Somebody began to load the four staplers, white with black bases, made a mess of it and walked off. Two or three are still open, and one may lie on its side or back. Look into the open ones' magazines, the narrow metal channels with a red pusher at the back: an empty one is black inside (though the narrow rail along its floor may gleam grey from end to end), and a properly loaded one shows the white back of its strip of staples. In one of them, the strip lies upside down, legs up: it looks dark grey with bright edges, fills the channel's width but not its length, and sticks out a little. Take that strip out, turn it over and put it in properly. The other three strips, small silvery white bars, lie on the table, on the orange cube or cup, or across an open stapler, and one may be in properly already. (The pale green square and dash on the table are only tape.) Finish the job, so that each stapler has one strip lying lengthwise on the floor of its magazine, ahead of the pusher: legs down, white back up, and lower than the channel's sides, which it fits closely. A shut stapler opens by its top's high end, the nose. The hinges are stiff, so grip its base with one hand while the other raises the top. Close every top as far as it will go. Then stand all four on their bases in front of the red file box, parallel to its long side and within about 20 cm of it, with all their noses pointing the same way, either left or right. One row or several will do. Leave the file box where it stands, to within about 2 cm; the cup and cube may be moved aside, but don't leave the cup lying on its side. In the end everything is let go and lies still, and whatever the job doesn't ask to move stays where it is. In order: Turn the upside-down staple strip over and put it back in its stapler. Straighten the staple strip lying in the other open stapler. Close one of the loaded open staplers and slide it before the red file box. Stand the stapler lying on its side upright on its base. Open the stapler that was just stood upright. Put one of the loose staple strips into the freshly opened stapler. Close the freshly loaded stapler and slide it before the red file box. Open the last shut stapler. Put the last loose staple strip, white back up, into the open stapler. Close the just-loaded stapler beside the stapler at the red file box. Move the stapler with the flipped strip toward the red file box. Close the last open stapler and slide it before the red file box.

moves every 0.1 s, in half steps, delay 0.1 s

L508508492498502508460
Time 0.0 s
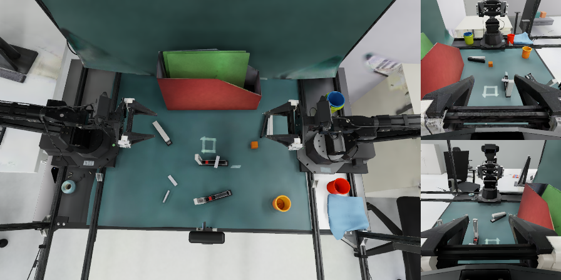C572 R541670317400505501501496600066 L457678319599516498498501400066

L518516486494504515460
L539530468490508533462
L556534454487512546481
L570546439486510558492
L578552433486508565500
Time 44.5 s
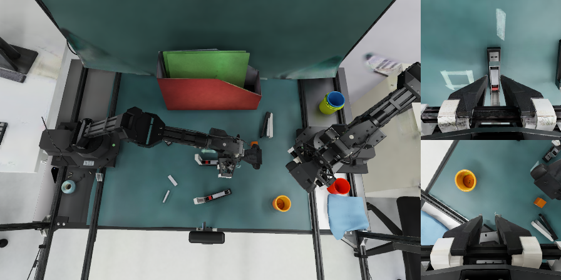C572 R570695283480597485439500579019 L509736303478598501496500400020

L504468499
L500460500
L488450499501500494523
L477448501502498490523
L459454500502498484513
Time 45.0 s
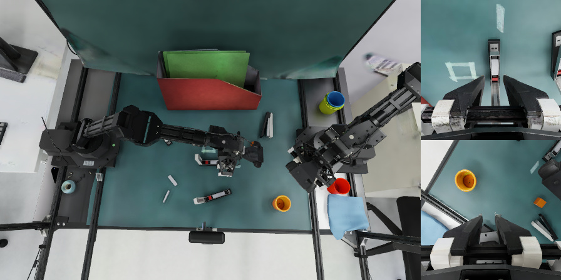C572 R570695283480597485439500579019 L508726303482598501497500400040

L445464497502500482500
L438468493501500478500
L436472491502500476500
L436474493500502473500
L435478495500502473500
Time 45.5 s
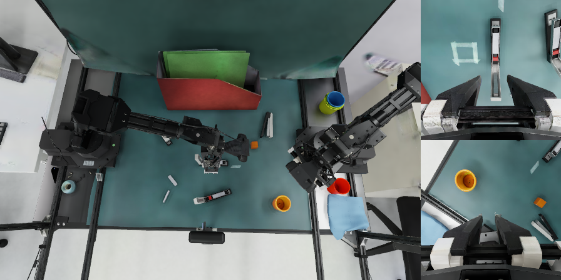C572 R570695283480597485439500579019 L498716303499600501498501400042

L439482496498502473500
L445486497498502475500
L458496496500502484500
L468508494500502490500
L481518495
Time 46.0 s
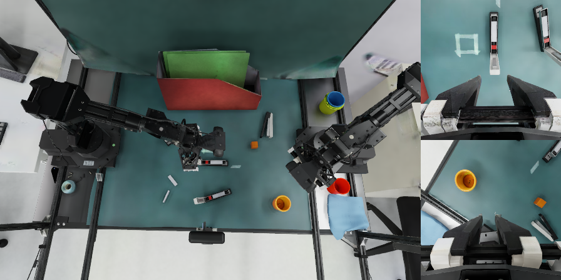C572 R570695283480597485439500579019 L487707303522598499499500400042

L489524495
L493526496501502506500
L495526495501504506500
L495528497502502507500
L495526497502502507500
L494526499502502507500
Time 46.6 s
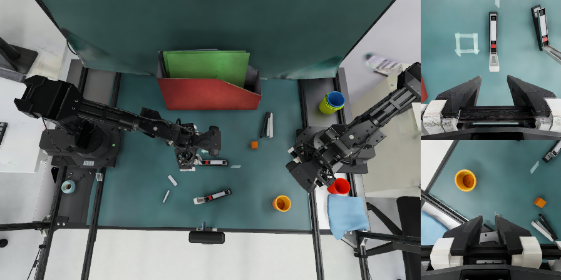C572 R570695283480597485439500579019 L486707303523597499498500400042

L496520499
L499512498
L498508500
hold
hold
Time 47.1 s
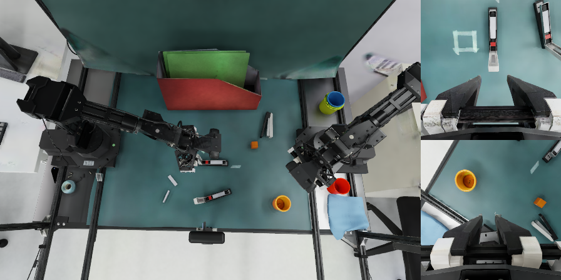C572 R570695283480597485439500579019 L486710303521598500498500400042

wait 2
L502508500
L502520500
L506534499
L508544502
L508544500
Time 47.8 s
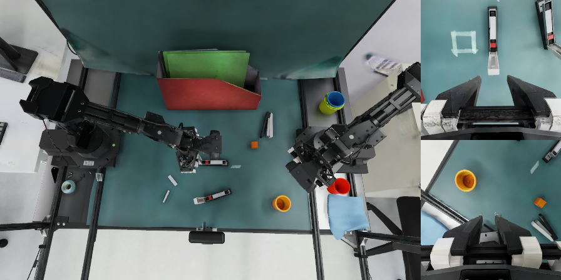C572 R570695283480597485439500579019 L486715302521598500497500400042

L508542502
L508530502
L503522503
L501512504
L501504504
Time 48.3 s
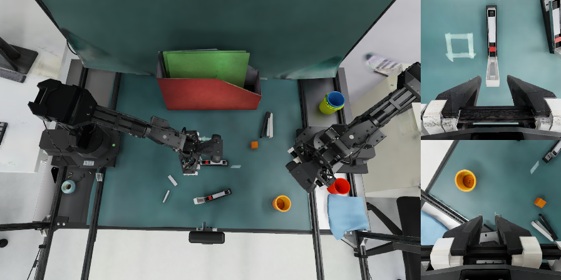C572 R570695283480597485439500579019 L487722302521598500497500400042

hold
L501500504
L501500504
L501498504
L501498504
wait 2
L501498502500500500460
L500500502500500500460
L501498502498500500473
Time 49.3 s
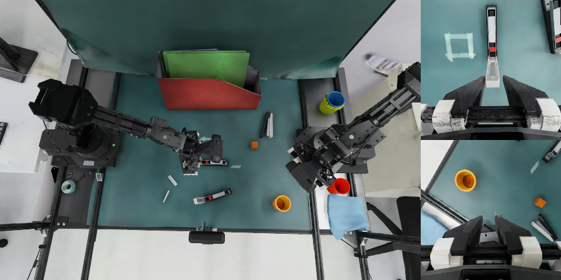C572 R570695283480597485439500579019 L487722302521598500497500400024

L501500502500500500482
L500500500500500500481
L500498500500500498481
hold
hold
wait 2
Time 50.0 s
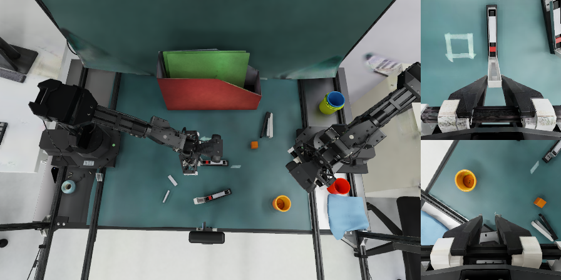C572 R570695283480597485439500579019 L487722302521598500497500400020

hold
L500502502
L510504500500500516490
L520506501501500531490
L529508501500500541490
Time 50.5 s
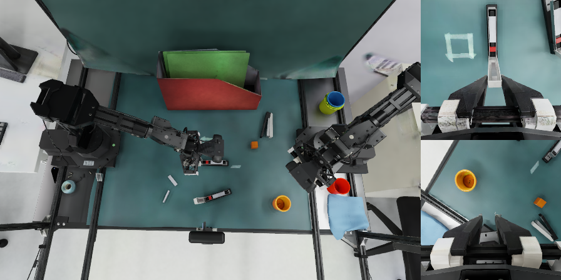C572 R570695283480597485439500579019 L489721302514599500497501400020

L531516501499500545490
L533520500499500547490
L533522500499500547490
L533524500499500539490
L533526498498500533490
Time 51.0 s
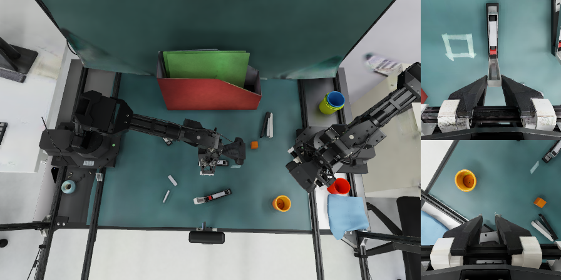C572 R570695283480597485439500579019 L496722303483599501497500400020

L534530496498500516490
L536534496500500502490
L535540498499500494490
L536540496498502489490
L532544495499502487490
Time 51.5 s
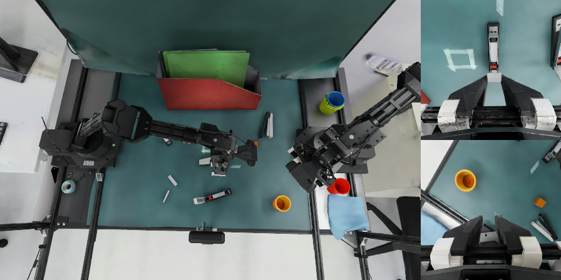C572 R570695283480597485439500579019 L504727303483599501497500400020

L532544497499500487490
L519536496498500491490
L513536497498500491490
L511536497498502491490
L511536497500500492490
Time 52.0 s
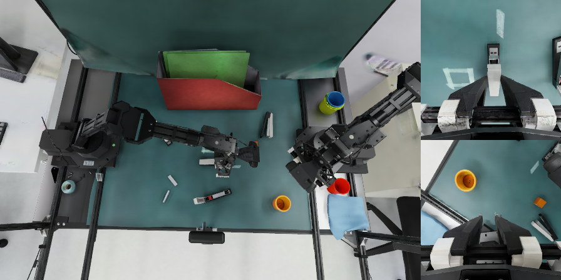C572 R570695283480597485439500579019 L509733302491600500497500400020

L507530498
L507530498499500496490
L503538497499502496490
L503542497
L503544497500500498490
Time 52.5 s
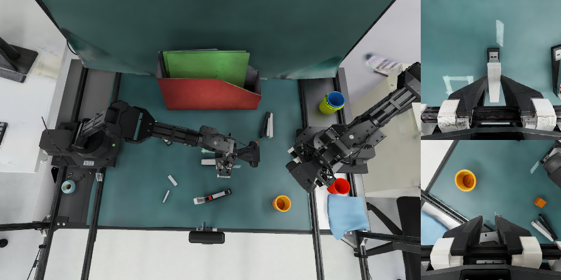C572 R570695283480597485439500579019 L512735302498600500497500400020

L499546498500500498490
L495548497
L493544496
L488538497500502508490
L488546499500500508490
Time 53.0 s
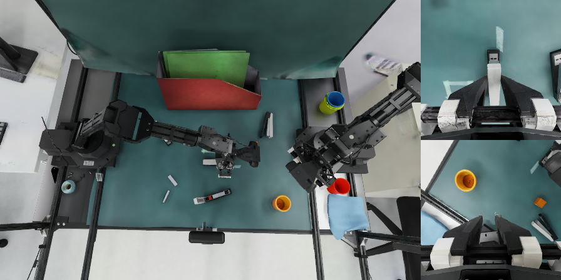C572 R570695283480597485439500579019 L513735302503600500497500400020

L488542497500500508490
L488540497500500508490
L488538497501500506490
L488538497500500508490
L488536497500500508490
L488534497500500508490
L500500500500500500490
hold
L498504500
L498502500
L496500499
L496500501
L496498499
L496498499
L494498499
L494498499
L494498499
L496498499
L496498499
L496498499
L494496499
L494498499
L496498501
L494488501
L494480501
L484464515
L474452529500500502490
L459448560
L444448585498500500490
L430460602
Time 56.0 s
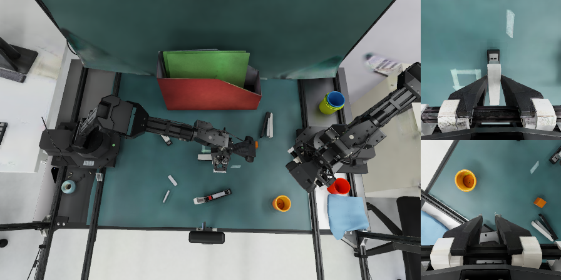C572 R570695283480597485439500579019 L505732311499600500496500400020

L422468611
L421478606498496493490
L424482599498496493490
L443494575499496494490
L458506554499496494490
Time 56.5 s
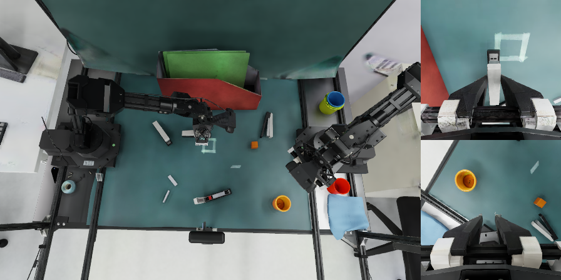C572 R570695283480597485439500579019 L489730335500600500499500400020

L477516525
L492520508
L498516500
L501514496
L499512496
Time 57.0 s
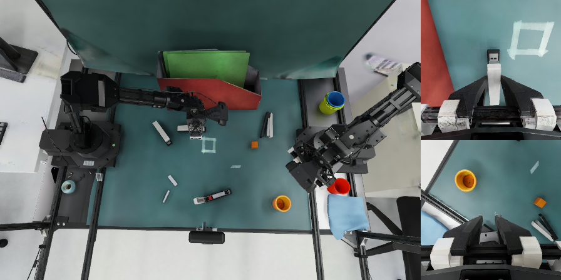C572 R570695283480597485439500579019 L486734339503600500500500400020

L501508496
L497508495
L499506496
L499504496
L499504496
L499504496
L499502498
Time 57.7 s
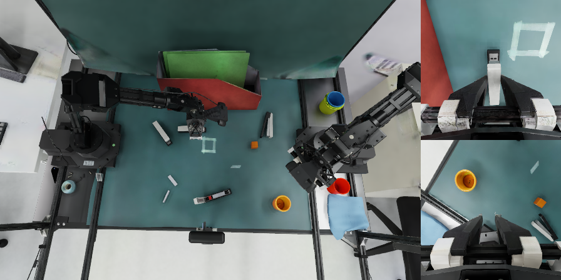C572 R570695283480597485439500579019 L486734339503600500500500400020

hold
hold
hold
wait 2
R497506512501496502540 L500500500500500500523
R496512524505492503540 L502498500500500500523
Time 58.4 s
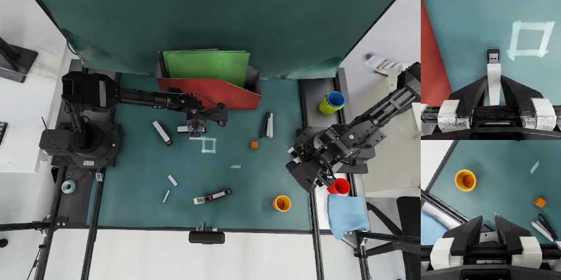C572 R570695283480597485439500579026 L486735338502600500500500400021

R491530553511484507528 L500500500500500500519
R490542576515478508509 L502500500
R487554598519476507500 L502494499
R486562610521476505500 L500490500
R486566616523476497500 L500472500
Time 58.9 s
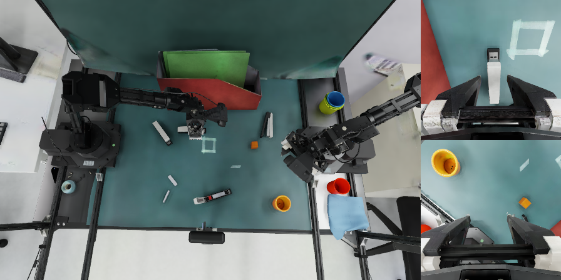C572 R567704299477597493424487564061 L485735338501600499500499400042

R488568616523476491500 L497454497
R489570615519474482500 L482430488
R491570613516472477500 L466414477
R493570614509468473500 L432414459501502496500
R493570612504464474500 L405418442
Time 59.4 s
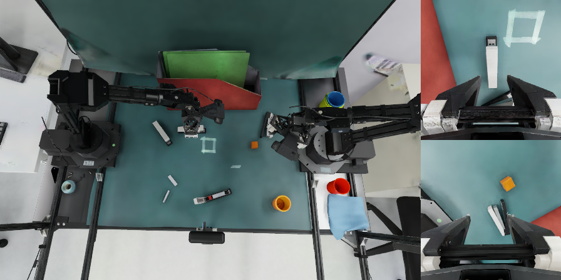C572 R564719325490599503409489540061 L479723336502600499500499400042

R490560602501466480500 L389422432501506496500
R486550591497468485500 L386426429502506492500
R490536567498474491500 L381430430501510488500
R492524550497482495500 L379432431500512484500
R494510525499490498500 L388438438499514479500
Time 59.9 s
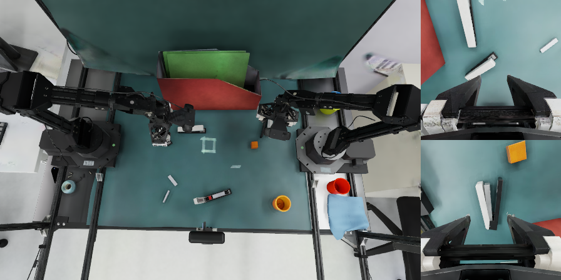C572 R562730343501600501401501516061 L455705321510599499493500400042

R498502510 L397446442497516477500
R497498503 L424464457498514481500
R500496502 L446478468499510487500
L471494485499506496500
R500496502 L487504495
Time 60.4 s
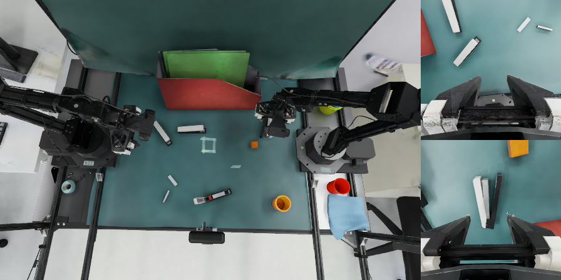C572 R562730344502600501401502515061 L439695312526597496484500401042

L497510497
L500510498
L500510498
L500510498
L500510498
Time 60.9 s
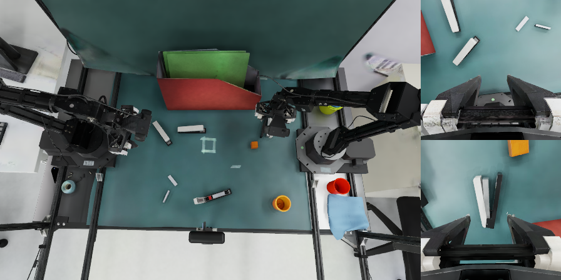C572 R562730344502600501401502515061 L439695313525597496484500401042

L500506498
L500504500
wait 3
R502510500
R504522501500502500500
R508544502
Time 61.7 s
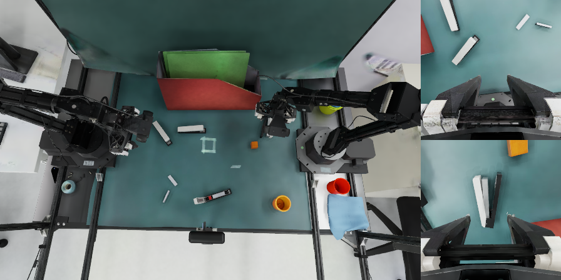C572 R561730344500600502401500515061 L439696312524597496484500401042

R515562499
R515562497
R514556495
R514546493
R512536493
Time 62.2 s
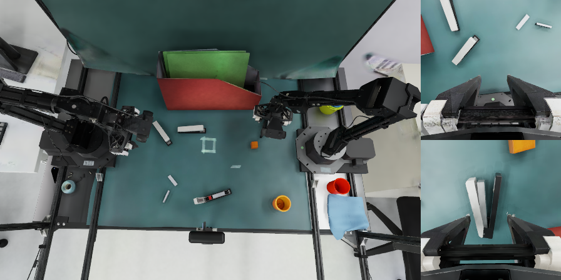C572 R561740345500600502401499516061 L439696312524597496484500401042

R514524493
R514516493
R516512494
R516510494
R516510492
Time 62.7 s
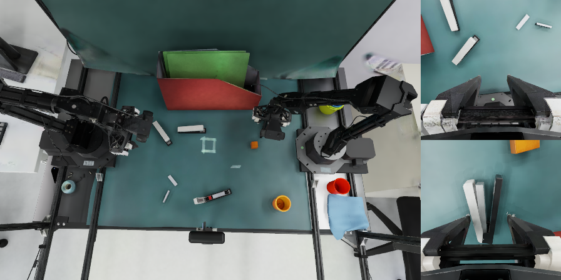C572 R561742345500600502401500516061 L439696312524597496484500401042

R512508495
R506504499
R502502499
hold
hold
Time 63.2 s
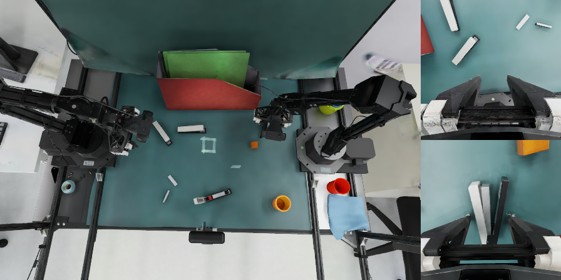C572 R563743344501600501401501516061 L439696312524597496484500401042

hold
R500500500500500500460
R500500498500500500460
R500500500500500500460
R500500498500500500463
R500500498500500500463
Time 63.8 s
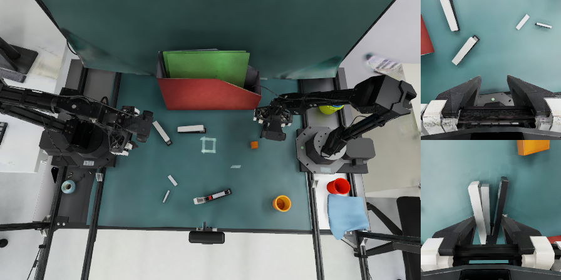C572 R563743344501600501401501516038 L439696312524597496484500401042

R500500498500500500463
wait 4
R500492498
R500482498500504502490
R487464487496516509490 L509500498496490499500
R475448475492530517490 L518500494492482498500
R456442454483550527490 L539502491483462496500
